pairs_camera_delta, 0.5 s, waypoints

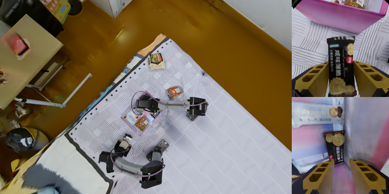R -12 26 1021, -28 -17 95, -68 -66 -32, 35. L -152 339 954, 17 -23 96, 89 45 -4, 50. Camera 1085, 0 -12 -99

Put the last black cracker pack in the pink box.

R: position x=+31 y=-18 z=-110 rotation rx=-1.5 ry=-0.4 rz=+2.4 grip=+58 | L: position x=+30 y=-40 z=-68 rotation rx=+1.5 ry=+2.5 rz=+1.1 grip=-3
